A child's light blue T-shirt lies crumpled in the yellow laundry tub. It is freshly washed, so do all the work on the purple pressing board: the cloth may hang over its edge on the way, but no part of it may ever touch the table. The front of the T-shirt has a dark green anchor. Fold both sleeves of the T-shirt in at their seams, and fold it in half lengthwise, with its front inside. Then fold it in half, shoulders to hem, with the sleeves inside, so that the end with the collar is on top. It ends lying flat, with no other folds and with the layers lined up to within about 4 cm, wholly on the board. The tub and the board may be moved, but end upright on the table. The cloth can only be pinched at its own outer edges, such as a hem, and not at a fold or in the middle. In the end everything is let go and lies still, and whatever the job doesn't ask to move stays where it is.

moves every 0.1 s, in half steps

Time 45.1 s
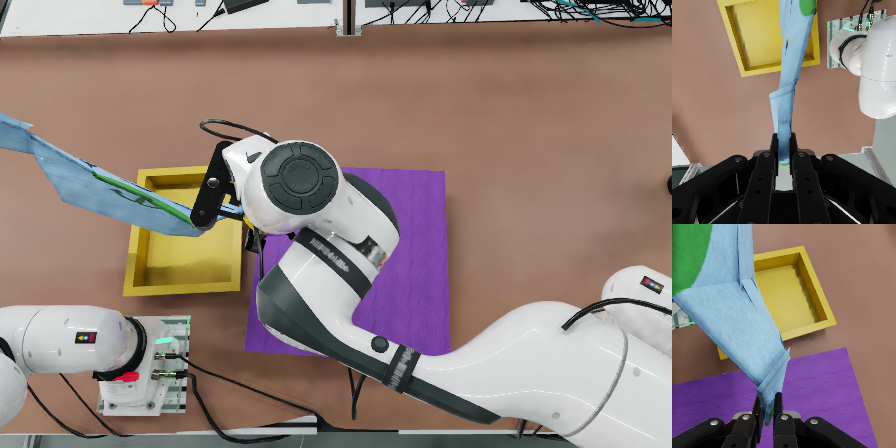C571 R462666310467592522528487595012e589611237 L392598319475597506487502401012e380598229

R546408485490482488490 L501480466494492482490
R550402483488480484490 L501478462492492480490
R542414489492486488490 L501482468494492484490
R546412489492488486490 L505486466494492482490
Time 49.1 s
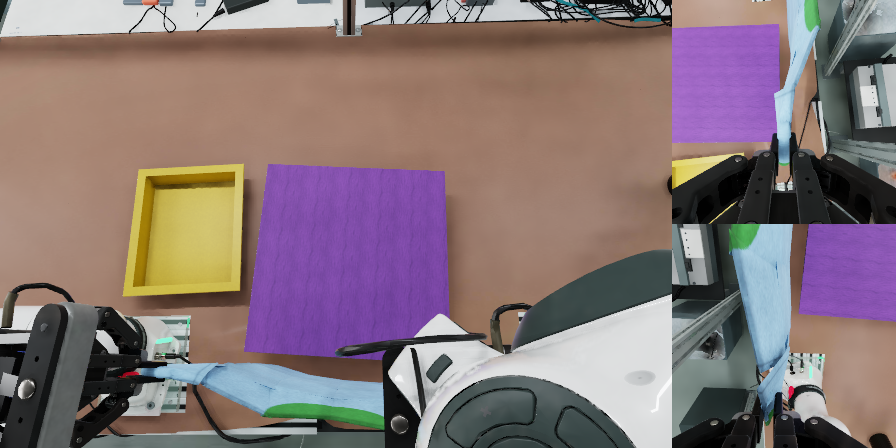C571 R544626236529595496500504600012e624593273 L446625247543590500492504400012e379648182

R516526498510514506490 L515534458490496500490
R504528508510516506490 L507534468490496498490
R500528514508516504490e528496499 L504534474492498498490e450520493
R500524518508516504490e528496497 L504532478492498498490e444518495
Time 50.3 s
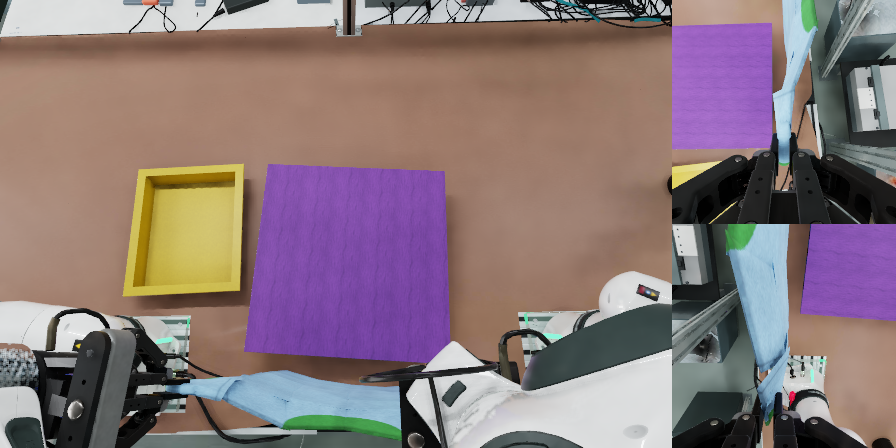C571 R548636233528596498500502600012e632593274 L450634242543590499492502400012e370654180

R494494516504514504490 L494506488494496500490
R494494512504514502490 L494504490494496500490
R494496510504512502490 L496504490
R496496506502510500490 L496504492
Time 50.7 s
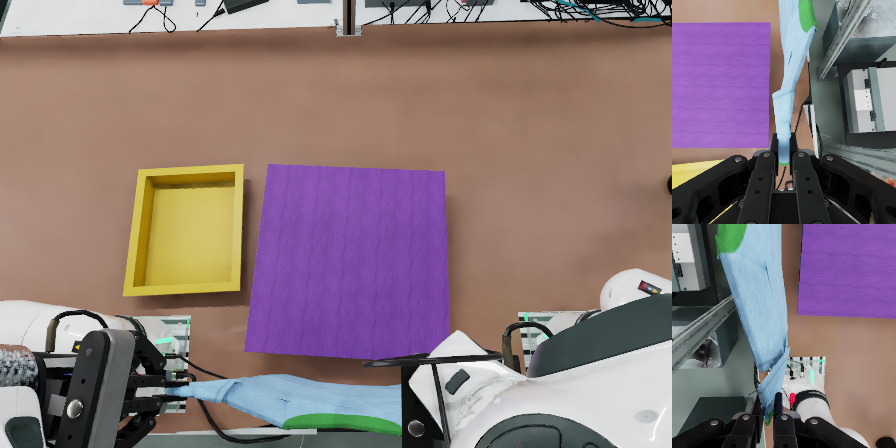C571 R547636234527596498504501600012e633592273 L449634241544590498494500400012e368654180

R496496502502506500490 L498502494
hold
R498498496
R498498496
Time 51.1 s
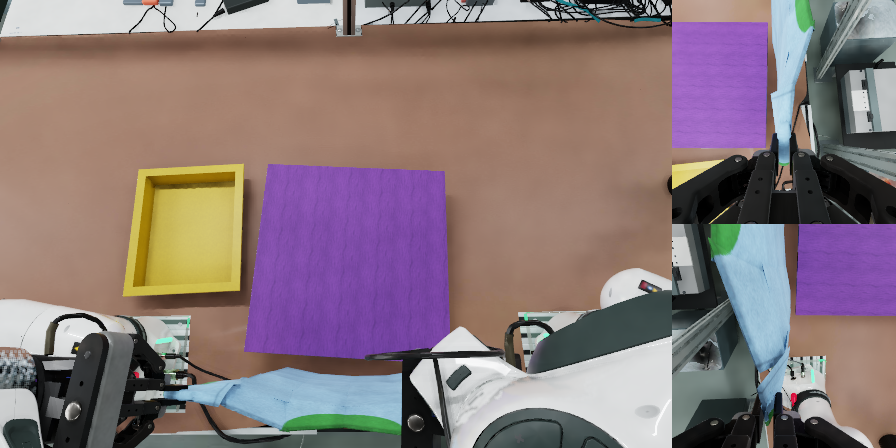C571 R547636235527596498506500600012e633592273 L449635240544590497494499400012e366654180

hold
hold
hold
hold
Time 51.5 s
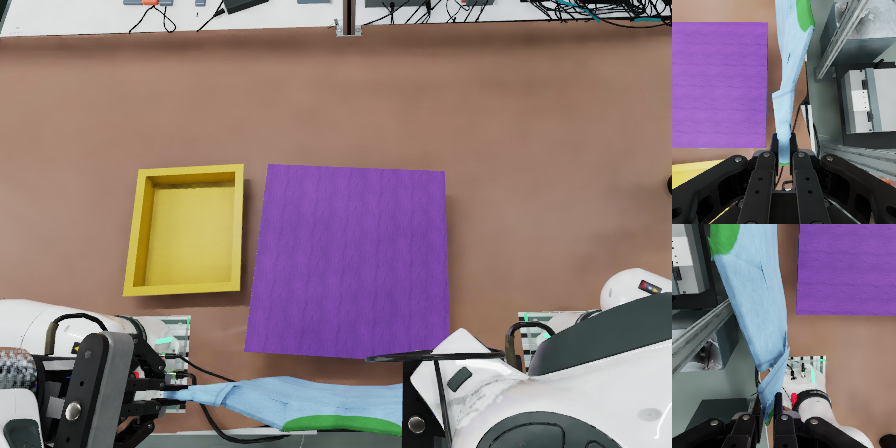C571 R547636234527596498506500600012e633592273 L449635240544590497494499400012e366654180

hold
hold
hold
hold
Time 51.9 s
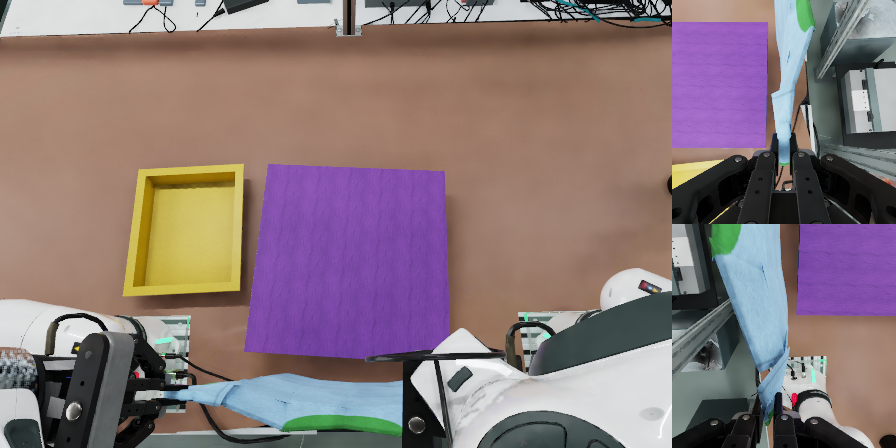C571 R547635234527596498506500600012e633592273 L449635240544590497494499400012e366654180

hold
hold
hold
hold
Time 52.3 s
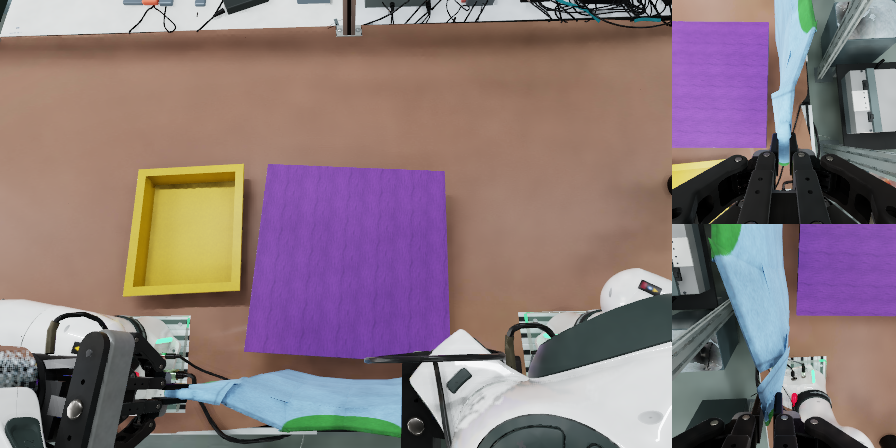C571 R547635234527596498506500600012e633592273 L449635240544590497494499400012e366654180

hold
hold
hold
R502498504
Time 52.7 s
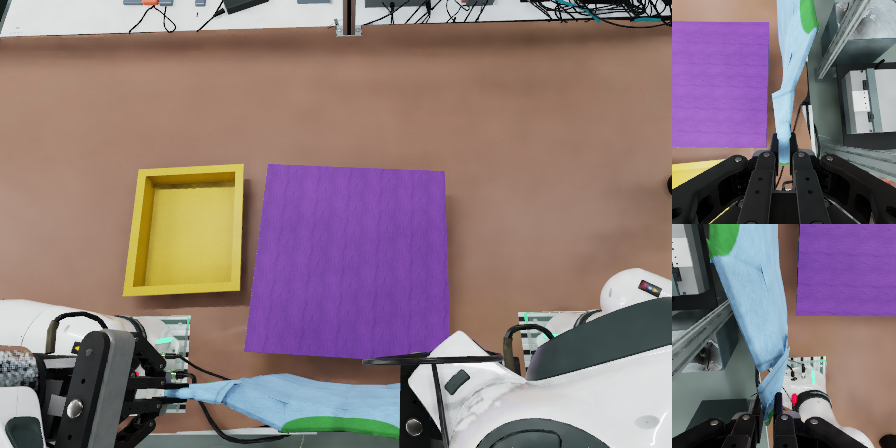C571 R547636234527596499507500600012e632592273 L449635240544590497494499400012e367654180

R502498504
hold
hold
hold
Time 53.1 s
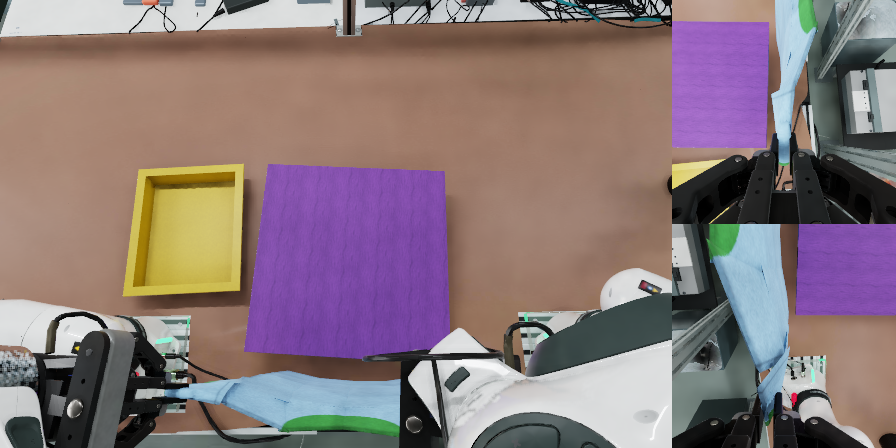C571 R547635234527596498507500600012e632592273 L449635240544590497494499400012e367654180

hold
hold
hold
hold
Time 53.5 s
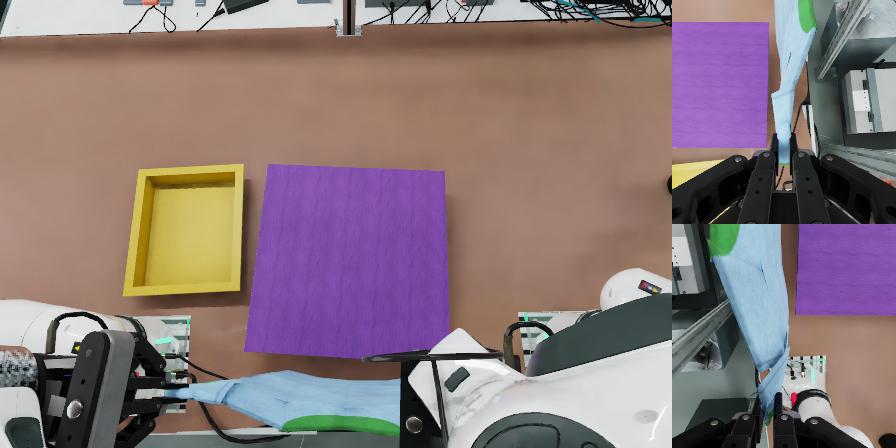C571 R547635234527596498507500600012e632592273 L449635240544590497494500400012e367654180

hold
hold
hold
hold
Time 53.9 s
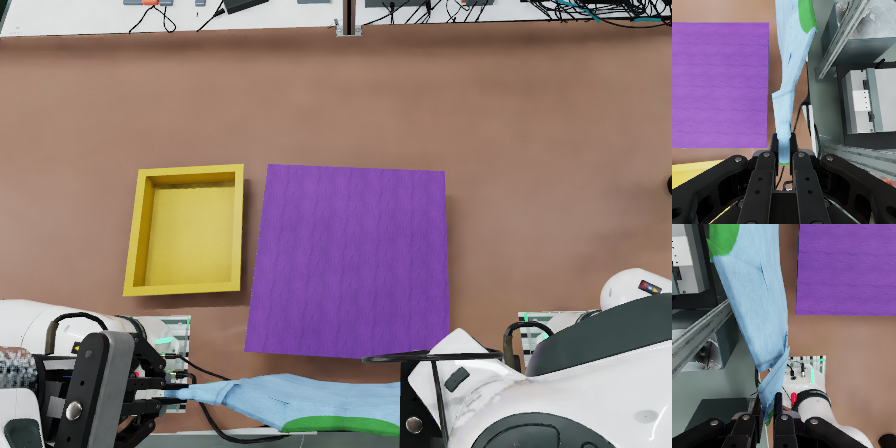C571 R547635234527596498506500600012e632592273 L449635240544590497494500400012e367654180

hold
hold
hold
hold
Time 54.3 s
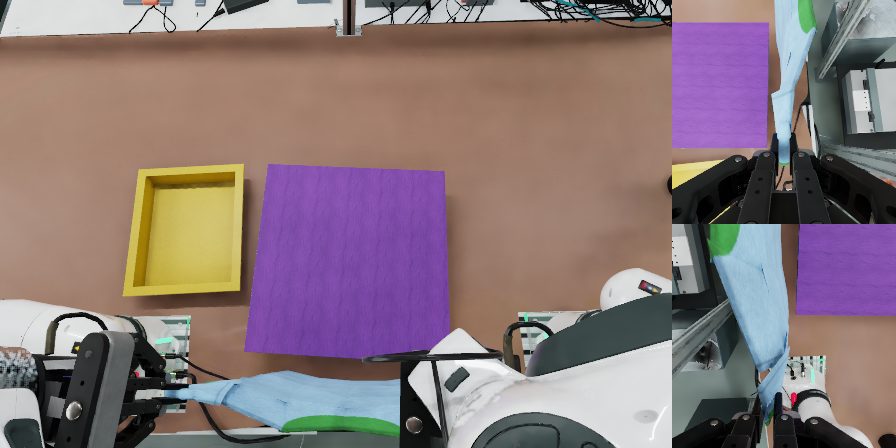C571 R547635234527596498506500600012e632592273 L449635240544590497494500400012e367654180

hold
hold
hold
hold
hold
